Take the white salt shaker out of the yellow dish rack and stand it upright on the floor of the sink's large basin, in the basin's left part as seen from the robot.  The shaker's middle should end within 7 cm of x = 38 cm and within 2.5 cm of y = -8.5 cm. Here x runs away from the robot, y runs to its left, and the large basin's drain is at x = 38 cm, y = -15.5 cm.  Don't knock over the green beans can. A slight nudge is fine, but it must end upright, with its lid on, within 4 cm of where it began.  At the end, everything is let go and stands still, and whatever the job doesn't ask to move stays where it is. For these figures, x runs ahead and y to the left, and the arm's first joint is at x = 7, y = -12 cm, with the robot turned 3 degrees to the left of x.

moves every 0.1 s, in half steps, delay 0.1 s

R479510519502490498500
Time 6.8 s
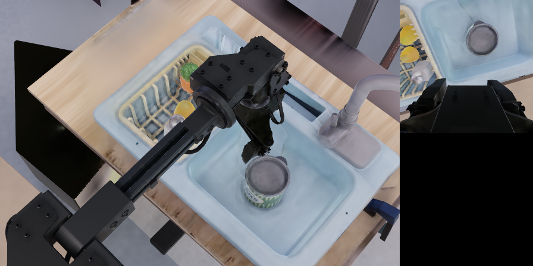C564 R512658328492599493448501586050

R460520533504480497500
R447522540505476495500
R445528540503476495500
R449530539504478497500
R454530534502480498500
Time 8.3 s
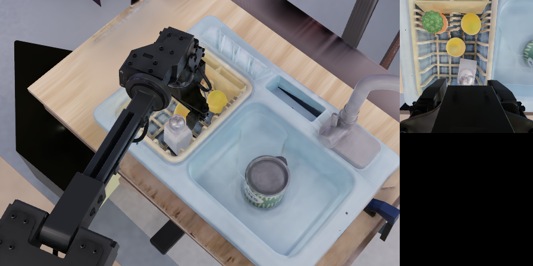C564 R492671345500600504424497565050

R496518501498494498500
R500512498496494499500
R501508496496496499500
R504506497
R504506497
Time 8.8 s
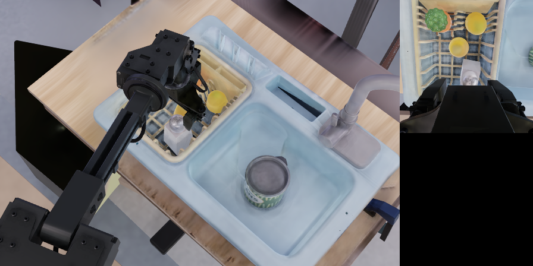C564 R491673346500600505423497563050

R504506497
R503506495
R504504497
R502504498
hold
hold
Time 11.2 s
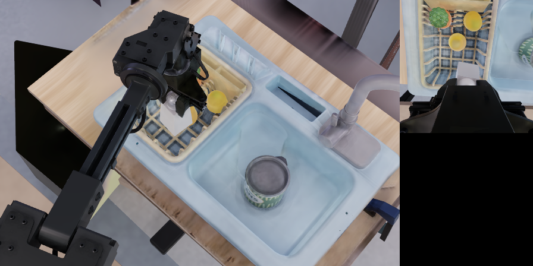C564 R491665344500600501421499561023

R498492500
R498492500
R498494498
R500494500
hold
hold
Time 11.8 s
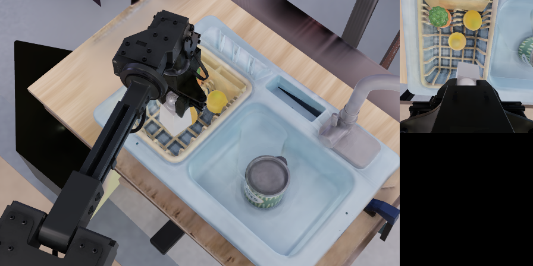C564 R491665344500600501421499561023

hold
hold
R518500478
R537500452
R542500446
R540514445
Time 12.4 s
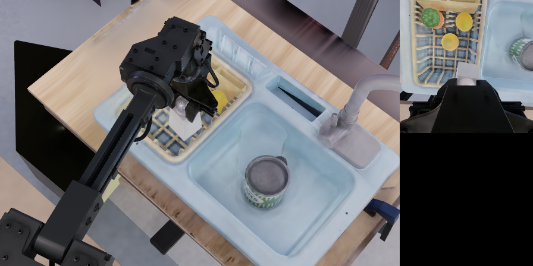C564 R496663340501600503421499561023

R540526445
R537526450
R528544466
R518560478502500500490
R510562481
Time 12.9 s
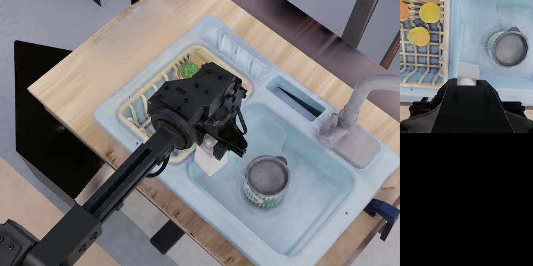C564 R504670329501600502421499561023

R507538486
R502534491
R502538498
R499540496
R499534496
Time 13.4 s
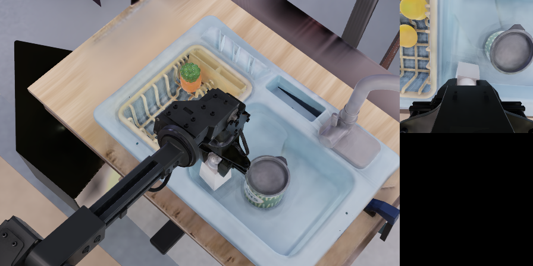C564 R505678327501600503421499561023

R499528496
R499524496
R499524496
R499524496
R499524496
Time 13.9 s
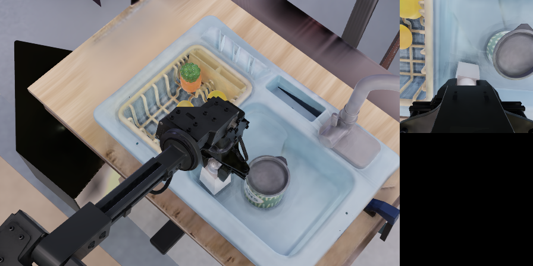C564 R506683327501600503421499561023

R499520496
R499514496
R499510496
R497510496
R499510496
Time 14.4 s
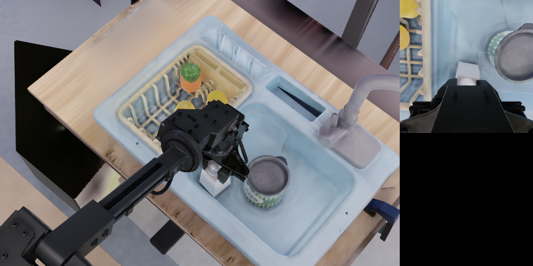C564 R506685327501600503421499561023

R499506496
R498506498
R500506498
R500504498
R500504498
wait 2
R500502498500500500528
R500498498500500500528
R500472498500502500522
R496446501500500500505
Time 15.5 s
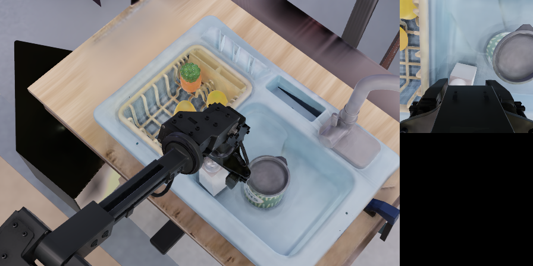C564 R506685327502600503421499561048

R498406502
R504376507
R504412509507500494500
R502462508505500495500
R501480504
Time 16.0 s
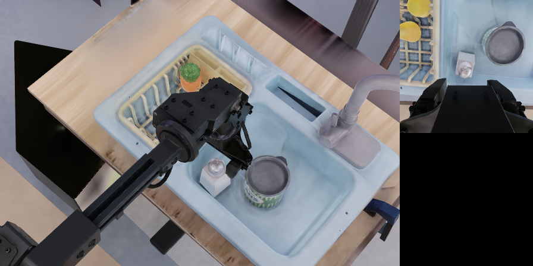C564 R505670326500600501421499561050

R499482504
R499482504
R501482504
R498488502
R500494502
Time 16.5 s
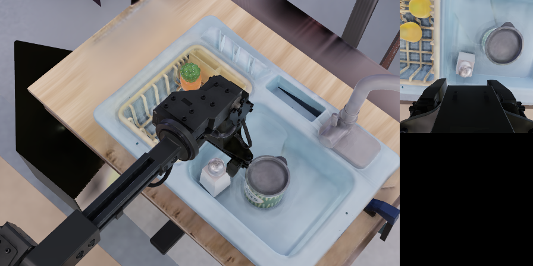C564 R505669326500600501421499561050

R500496502
hold
hold
hold
hold
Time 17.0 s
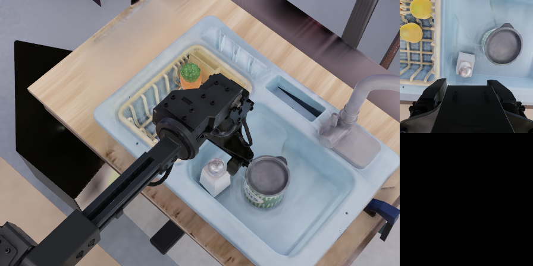C564 R505669326501600502421499561050

hold
hold
hold
hold
hold
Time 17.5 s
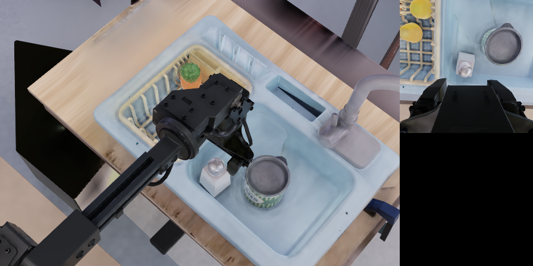C564 R505669326501600502421499561050

hold
hold
hold
hold
hold
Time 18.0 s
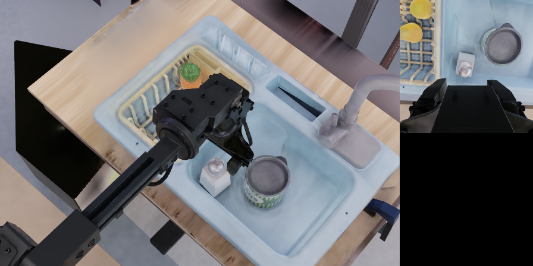C564 R505669326501600502421499561050

done
